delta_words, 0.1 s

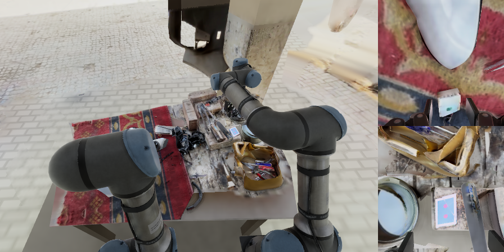R 278 803 768, 8 96 -25, -96 0 -28, 88. L -221 978 515, 0 100 0, -59 0 81, 45. Camera 1000, 0 76 65, 100 0 0

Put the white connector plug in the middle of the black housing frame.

R right 0 L down 6 near 1 close 40
